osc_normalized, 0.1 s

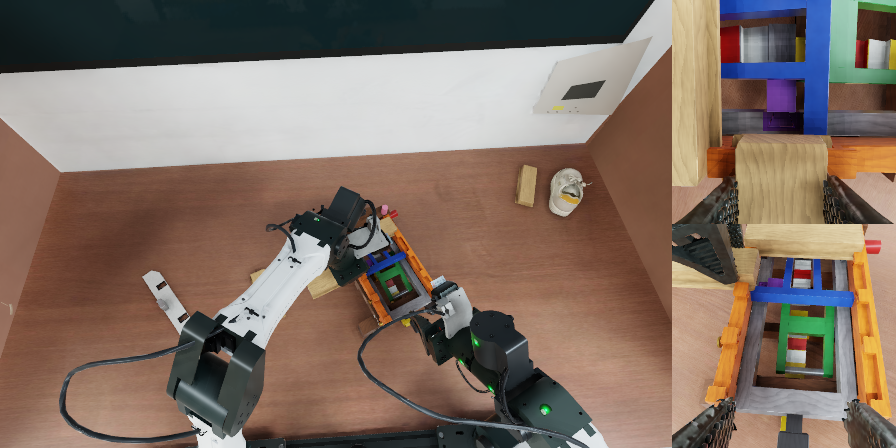R 231 -138 189, 73 36 -58, 44 -90 0, 50. L 353 -10 135, 13 -30 -95, -91 -41 0, 38. Camera 57 43 865, 48 -3 -88, -7 -100 -1

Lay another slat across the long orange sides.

[0.000, 0.000, 0.000, 0.000, 0.000, 0.000, -0.11, 0.004, -0.013, 0.006, -0.001, -0.006, -0.001, 1.00]
